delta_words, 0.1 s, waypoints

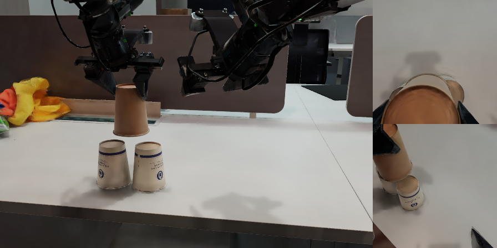R 35 120 636, -42 59 69, 85 0 52, 83. L -111 147 738, 18 84 51, 94 0 -33, 55. Camera 339, 0 27 96, 100 0 0

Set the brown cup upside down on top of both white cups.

R up 1 tipleft 1 close 1 L left 3 down 7 near 3 ccw 1 close 2
